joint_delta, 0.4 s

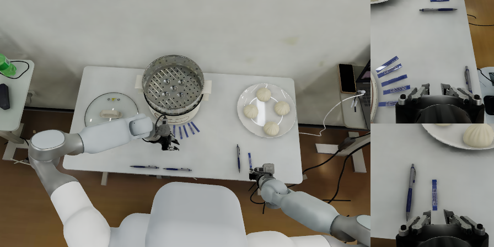R joints -6 10 -79 114 93 -6 31, 360 -341 34, 49 4 -87, 10 -100 1, 26. L joints -16 -49 81 -91 -46 22 32, 431 37 78, 1 -50 -86, -100 -1 0, 25. Camera 59 -9 1381, 35 1 -93, 7 -100 1

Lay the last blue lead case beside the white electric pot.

R495552503448511509496501 L500500500500500500500501
